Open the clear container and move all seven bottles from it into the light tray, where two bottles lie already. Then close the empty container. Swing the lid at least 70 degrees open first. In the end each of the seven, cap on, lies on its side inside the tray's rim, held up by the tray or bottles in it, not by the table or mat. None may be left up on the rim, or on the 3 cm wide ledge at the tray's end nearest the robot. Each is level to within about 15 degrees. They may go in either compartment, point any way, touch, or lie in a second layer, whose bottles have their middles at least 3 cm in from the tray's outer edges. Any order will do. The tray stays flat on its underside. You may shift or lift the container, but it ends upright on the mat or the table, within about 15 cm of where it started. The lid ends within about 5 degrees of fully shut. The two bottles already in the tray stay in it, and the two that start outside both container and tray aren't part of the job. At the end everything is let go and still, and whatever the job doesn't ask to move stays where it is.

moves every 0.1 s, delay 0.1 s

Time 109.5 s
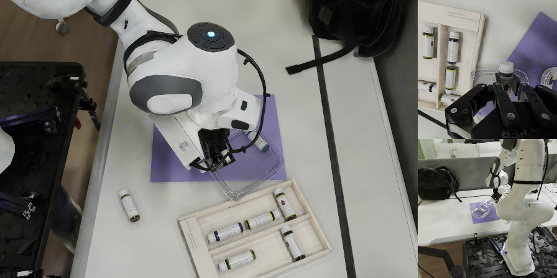C559 R500697351501600491449509586023e416551354

R505497460494507495490
R504497473496505496490
R505500477496505496490
R506502480496505496490
R507504480496504496490
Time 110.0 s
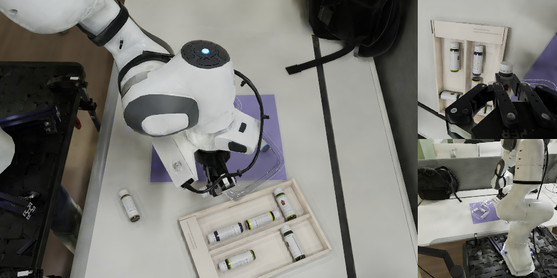C559 R501697337505599484457517589023e416551353

R506503486498503497490
R507503488498502498490
R507502489498502498490
R508502489498502498490
R508502490499502498490
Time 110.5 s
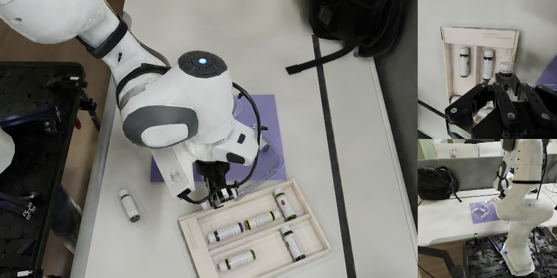C559 R502698332507598480461521590023e418552352

R507501493
R507501493499502498490
R506501493499502498490
R506502492498502498490
R506501493
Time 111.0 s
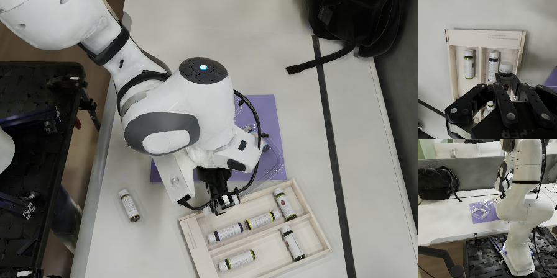C559 R503699328507597478464523590023e419553352

R506500495
R506499498
R505499499
R505499500
R504499500
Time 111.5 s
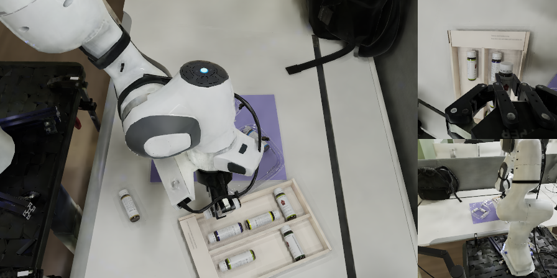C559 R503700327508597477464524590023e420554352

R504499500
R502499500
hold
hold
hold
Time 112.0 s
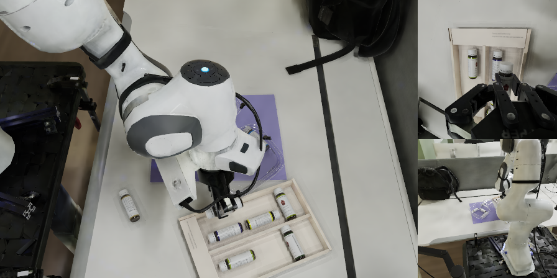C559 R504699327508597477465524590023e420554352

hold
R499507500
R499515500
R498523500
R498528500
R499527500
R500524499
R502516499
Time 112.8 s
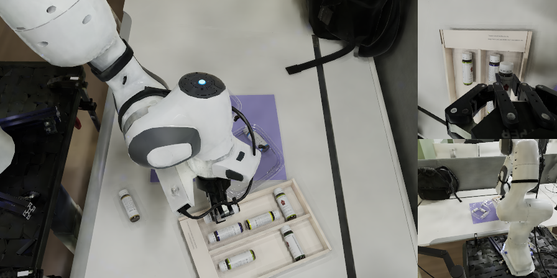C559 R503707327508597477465524590023e424558352

R502512499
R502510499
R501509499
R500510499
R500509499
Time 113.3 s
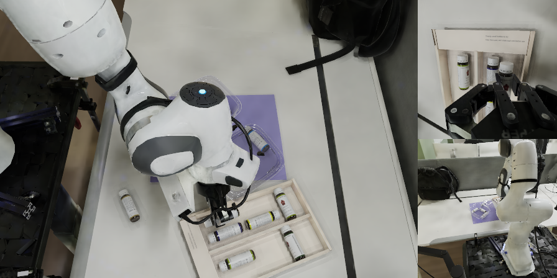C559 R503712327508597477465524590023e428561352

R500509499
R500509499
R500508499
R500505500
R501502500
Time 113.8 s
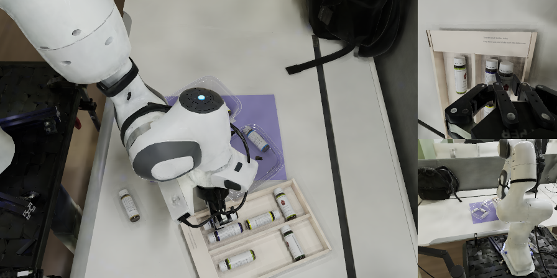C559 R503716327508597477464524590023e429563352

hold
hold
hold
hold
R500500499500500500514
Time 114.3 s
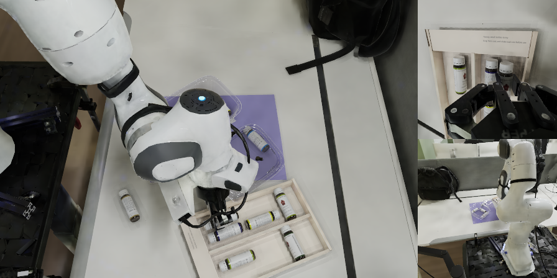C559 R503716327508597477465524590023e430563352

R499501499500500500505
R499501500500500500505
R500501500
hold
hold
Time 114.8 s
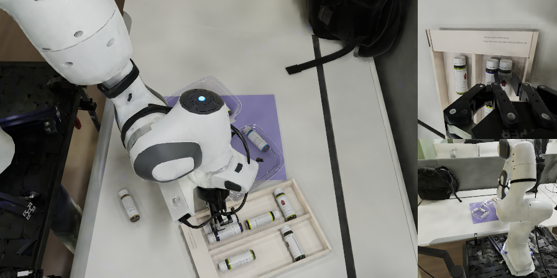C559 R503716326509597477465525590028e430563352

R499493502
R498485504
R497471506
R496457507
R492444510
R487436512
R482443521502498504500
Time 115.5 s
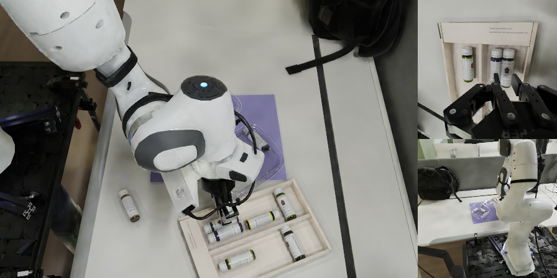C559 R507707328511596476466526590028e425559353

R479454529503496504500
R477471538504494505494
R477484544504493506494
R478491546504493506492
R479494546504493506500
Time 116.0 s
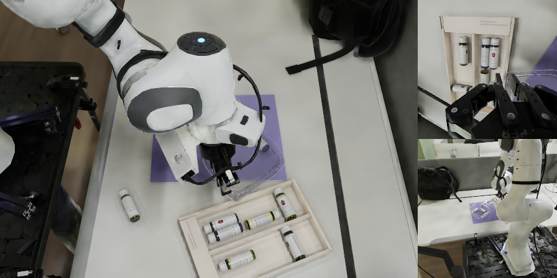C559 R506694339512597479462524589021e416551356

R480493545503493505495
R481493545503493505500
R481492545503493505495
R481491545503493505500
R481491544503492505494
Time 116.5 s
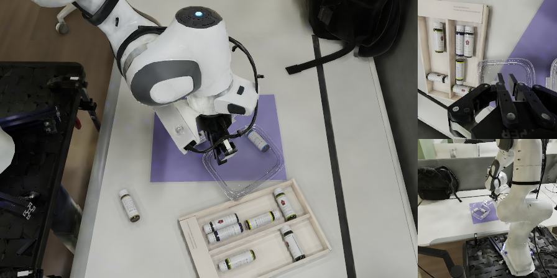C559 R504694357511598484455520587014e415550359

R482491544502492505500
R482493543502492505493
R482495542502493505500
R483496529502495505500
R484498525502495505500
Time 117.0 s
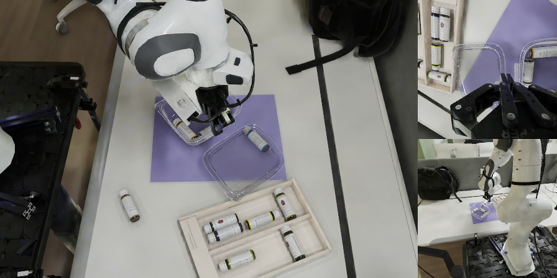C559 R503694374511599488448516584006e414549363

R486499522501495505500
R486501522501495505500
R487501517501496505490
R489502515501497504495
R490503513501497504500
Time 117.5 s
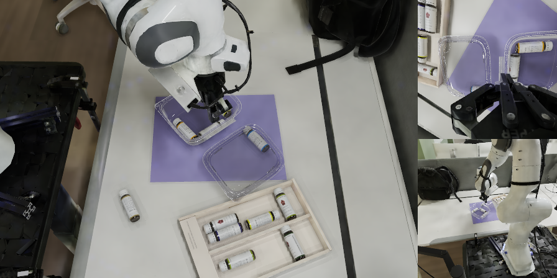C559 R501694382510599489444514582002e414549365

R491503513501497504500
R491503513501497504500
R492502511501498504500
R493502510501498504500
R494502510501498503500
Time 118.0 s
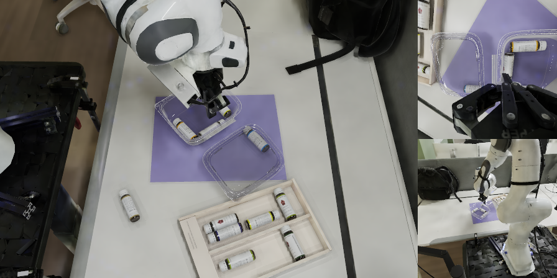C559 R500695385509599490442513580000e415550366

R495503511501498503500
R495502511501498503500
R496501509501498503500
R496500506501499503500
R497500504501499503500
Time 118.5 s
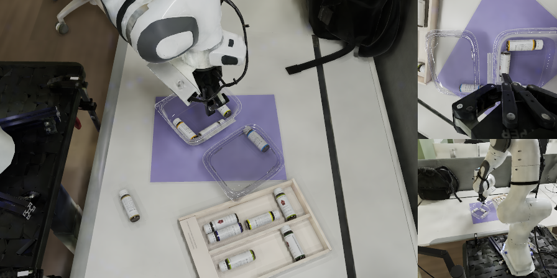C559 R499696387509599490441513580000e416550366

R496500504501499503500
R496499503501499503500
R496499502501499503500
R497499500
R499499499
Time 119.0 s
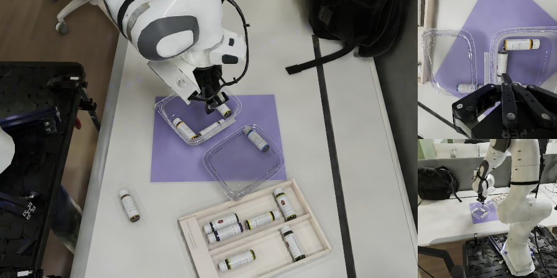C559 R498696389507599492441511580000e416550366

R499499498
hold
hold
hold
hold
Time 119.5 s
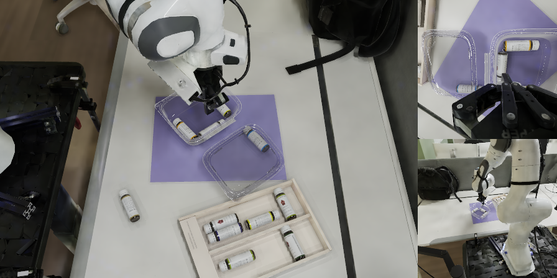C559 R498696388506599492440510579000e416551366

hold
R501508501
R502516502
R504527502
R506534503
R509530503
R510529502499501497500
R510526501499501496500
